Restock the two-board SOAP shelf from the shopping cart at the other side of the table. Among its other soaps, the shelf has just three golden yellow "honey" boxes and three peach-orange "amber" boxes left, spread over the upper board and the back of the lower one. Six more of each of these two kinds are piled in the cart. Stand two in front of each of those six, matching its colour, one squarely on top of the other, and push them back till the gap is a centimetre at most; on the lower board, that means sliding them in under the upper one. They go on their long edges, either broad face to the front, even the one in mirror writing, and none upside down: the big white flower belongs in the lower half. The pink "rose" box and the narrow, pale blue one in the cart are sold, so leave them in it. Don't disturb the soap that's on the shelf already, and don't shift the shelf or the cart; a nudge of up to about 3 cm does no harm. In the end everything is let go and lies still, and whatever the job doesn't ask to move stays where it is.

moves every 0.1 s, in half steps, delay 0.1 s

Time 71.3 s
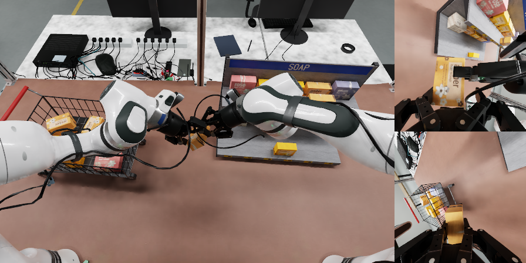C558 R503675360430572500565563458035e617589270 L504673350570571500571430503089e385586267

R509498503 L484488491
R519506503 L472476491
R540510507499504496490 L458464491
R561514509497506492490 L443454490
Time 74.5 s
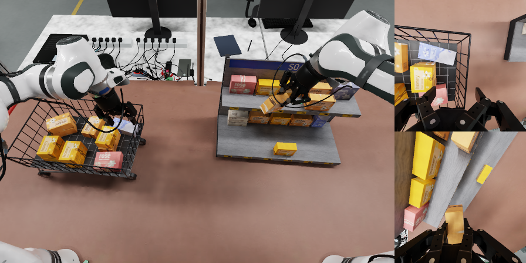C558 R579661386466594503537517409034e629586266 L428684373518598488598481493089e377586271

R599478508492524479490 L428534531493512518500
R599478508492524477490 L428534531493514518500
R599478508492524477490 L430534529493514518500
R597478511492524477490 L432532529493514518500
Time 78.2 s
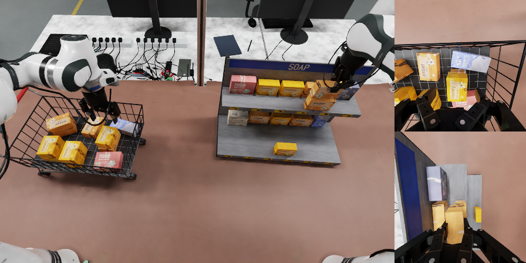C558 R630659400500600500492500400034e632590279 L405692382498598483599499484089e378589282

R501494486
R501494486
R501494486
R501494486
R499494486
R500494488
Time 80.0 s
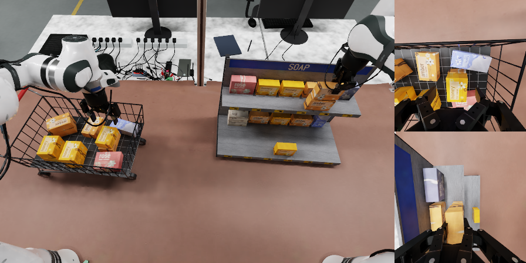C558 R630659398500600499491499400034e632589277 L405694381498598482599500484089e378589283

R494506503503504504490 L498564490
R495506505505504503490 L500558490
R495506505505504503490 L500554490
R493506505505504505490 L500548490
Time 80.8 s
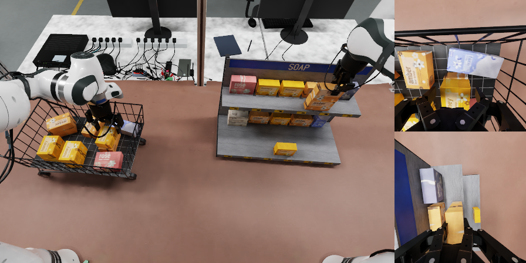C558 R630661398500600500488500401034e633589277 L404707379497598480599500484089e379591286

R493506505503502506534 L501514496
R493504505503502506534 L502510498
R493504505503500506525 L502508498
R493504505503500506512 L502508498
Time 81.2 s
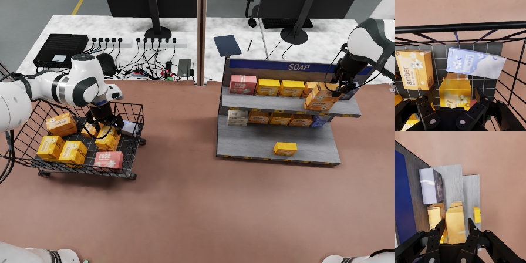C558 R631661398500600500487500401061e633589277 L404709378497598480599500484089e379591286

R491504506 L502508498
R491504506 L502508498
R491504506 L502508498
R491504506 L501508496
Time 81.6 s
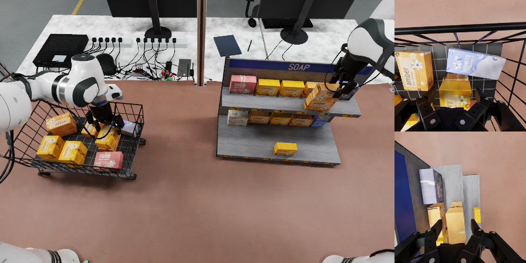C558 R631661398500600500487500401068e633589277 L404709379497598481599500484089e379591286

R491504506 L499504494
R491504506 L499498494
R491502504 L499494496
R494500501 L499494496
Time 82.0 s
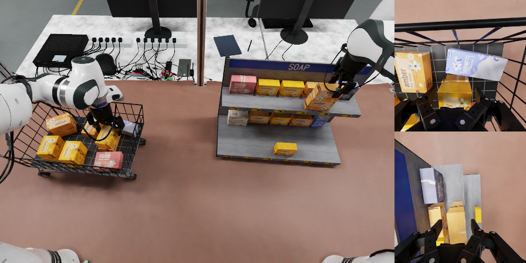C558 R630661398500600501487501401068e633589276 L404711379497598482599500484089e379591286

R494500501 L499494496
R494476501 L499494496500500500460
R494454501 L499494496500500500460
R494436499501498504500 L499494496500500500460
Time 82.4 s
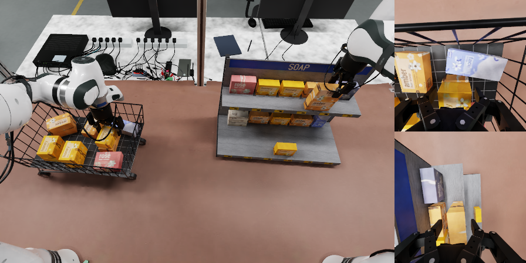C558 R630661398499600501487501401068e633589276 L404711379497598482599500484078e379591286

R494424499498496502500 L501494496500500500460
R493434495500486502500 L501494496500500500460
R493450493500476500500 L501494496500500500460
R491470485500464498467 L501470496500500500460
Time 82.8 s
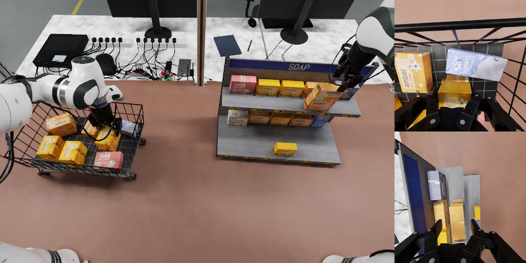C558 R630651397499600503490503401068e633588274 L404711379497598482599500484063e379591286

R490482477502454498467 L501448496
R491486473503448495469 L507424493502508498490
R492490467503446493486 L514404489503514495490
R494490465505444493500 L526404485505526493490
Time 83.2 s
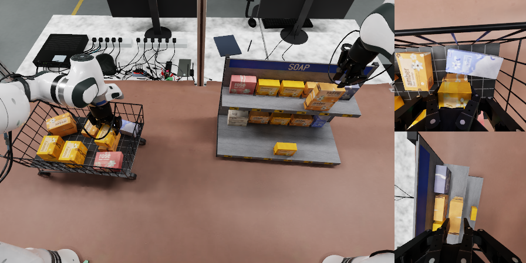C558 R628648395499600505511505401035e633587271 L405707379497599483598499481063e378590284

R496492466507444493500 L535410481504534489490
R498492468508444490500 L542424476504542487490
R500494467508444490500 L548436475505546485490
R500494467508444488500 L552442472505548483490
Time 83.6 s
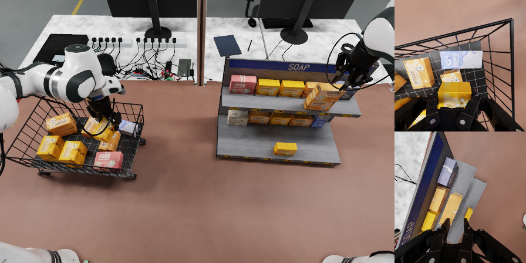C558 R626646391498600507538508408035e633586265 L409695378498599488593497463063e378588278

R498494468508444488500 L555444470505548481490
R499502472510444488500 L557444467504546479490
R500508476512444486500 L559444465504546479490
R503522481511444484500 L553448466505542481490
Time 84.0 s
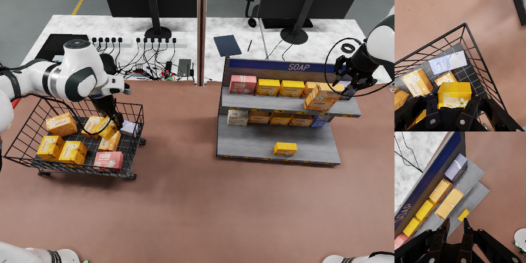C558 R624645386498599511562510422035e634585258 L417689377502600492579494440063e378586274

R503534485513444483500 L549452467503538481490
R504548491515444483500 L541460470501530484490
R507558495515446481500 L534466474501524486490
R509566496517446481500 L524476477500514488490
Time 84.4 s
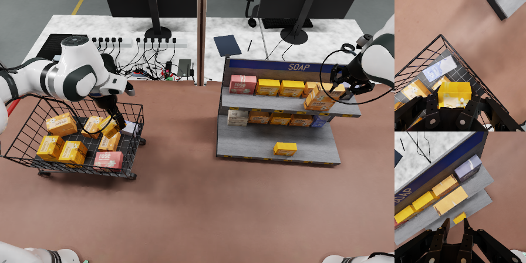C558 R624650385500598518581510442035e634584253 L423683375506600494565492424063e377585270

R508568499517448481500 L516482479498506490490
R508570501517448481500 L513484481496502491490
R508570501517448481500 L513486481496500491490
R508570501517452481500 L513486481496498491490
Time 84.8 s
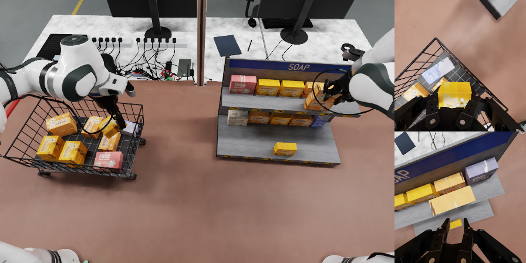C558 R624662386502596527594508466035e635584249 L424682374507600494561491421063e377585269

R508566499517456483500 L511486484497498492490
R508546497512468488500 L511486484497498492490
R508538497510478490500 L511486484497498492490
R508530499511484492500 L511486484497498492490
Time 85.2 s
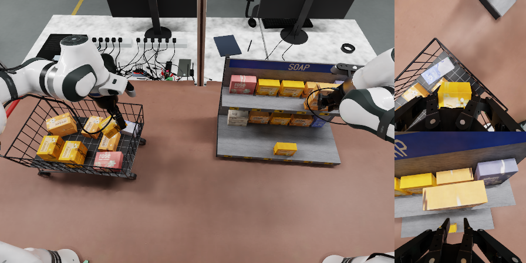C558 R624673386502594535599503484035e635584247 L424682374507600494561491421063e377585269

R508528501509486492500 L511486484497498492490
R506520501507488493500 L511486484497498492490
R506516501505492493500 L507486484497498494490
R507512503505494495500 L504490487
